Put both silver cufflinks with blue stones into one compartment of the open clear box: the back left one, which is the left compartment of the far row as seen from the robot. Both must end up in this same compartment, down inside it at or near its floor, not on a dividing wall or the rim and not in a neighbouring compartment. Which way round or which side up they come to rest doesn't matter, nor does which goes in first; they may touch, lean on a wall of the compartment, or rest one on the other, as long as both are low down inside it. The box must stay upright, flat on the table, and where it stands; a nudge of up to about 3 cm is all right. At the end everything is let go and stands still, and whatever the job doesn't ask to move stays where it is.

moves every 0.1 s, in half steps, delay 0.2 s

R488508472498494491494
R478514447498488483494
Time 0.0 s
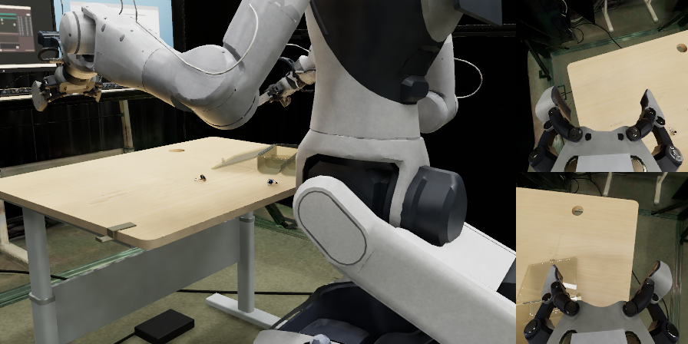C514 R501550637430560538548501588126e603543572 L390537542452558566581500559126e482521454

R461518416497482477485
R454522400496478472489
R445524386495474470482
R446526384495474468488
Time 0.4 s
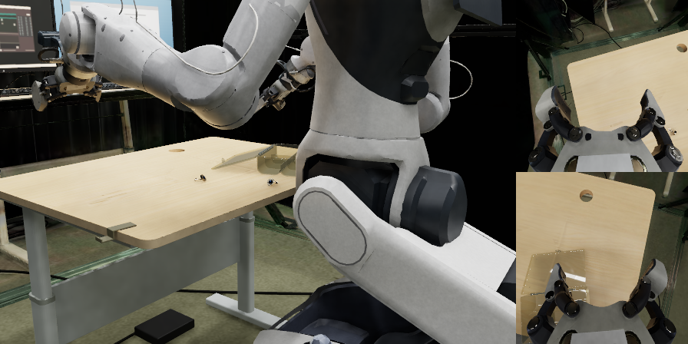C514 R497553625436570531540496591115e599543574 L390537542452558566581500559126e482521454

R444526382495474468481e456422740
R444526382494474466487e433360817
R468546402506472452482e386328775
R476562404507474444488e344334666
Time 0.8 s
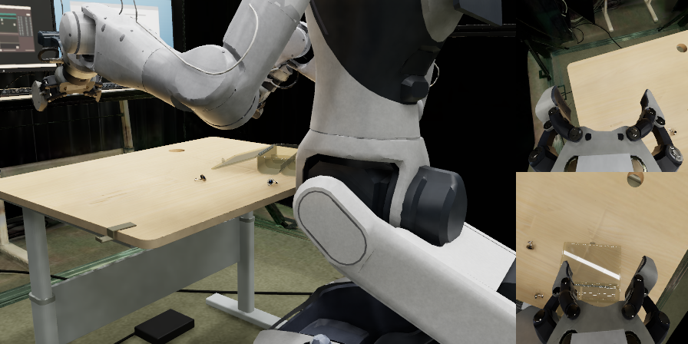C514 R484556600444582514522498597093e586539587 L390537542452558566581500559126e482521454

R469558408509474447482e327356575
R454542411509474455487e333390501
R446526411507474465482
R447526403502476467488
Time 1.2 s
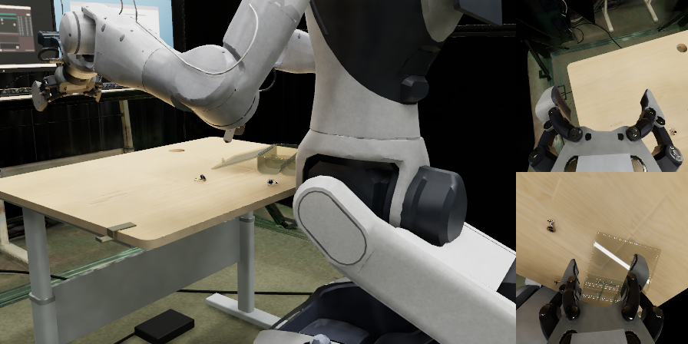C514 R477565577471596504502497600072e562515615 L390537542452558566581500559126e482521454

R457524413501480471486
R464520429500484475491
R474516455500490482491
R479512466501494488495
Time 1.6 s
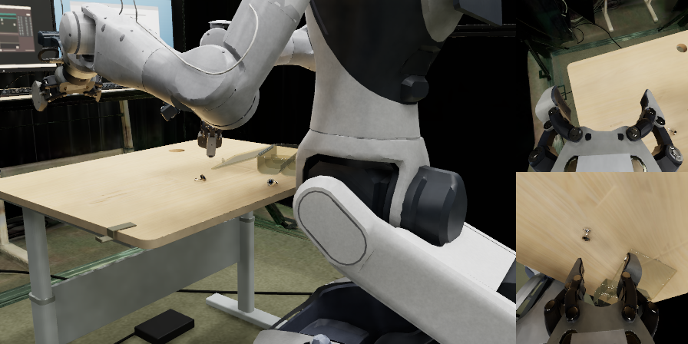C514 R468570557492600501484498599053e538505600 L390537542452558566581500559126e482521454

R491506486501498494500e479478474
R497502497e491484496
R496500509
R499500504
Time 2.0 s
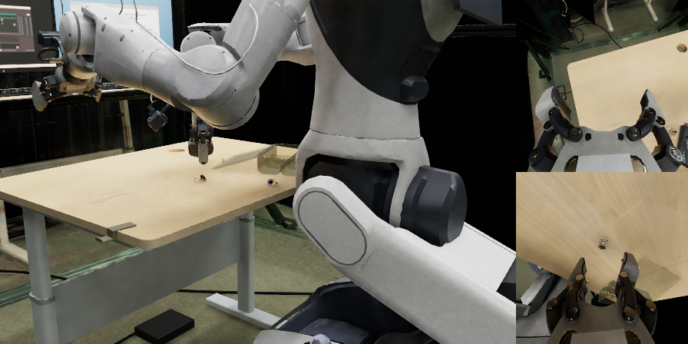C514 R465572550500600500479500598046e531501591 L390537542452558566581500559126e482521454

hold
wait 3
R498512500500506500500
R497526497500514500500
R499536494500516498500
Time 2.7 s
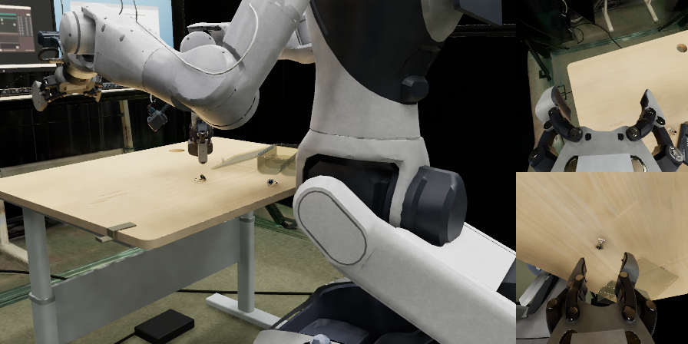C514 R465572551500600501480499598046e531500591 L390537542452558566581500559126e482521454

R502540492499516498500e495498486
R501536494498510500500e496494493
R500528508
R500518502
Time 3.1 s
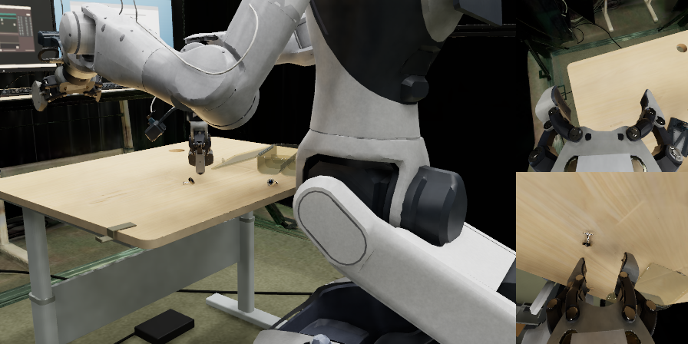C514 R464579550500600499491501600046e531502588 L390537542452558566581500559126e482521454

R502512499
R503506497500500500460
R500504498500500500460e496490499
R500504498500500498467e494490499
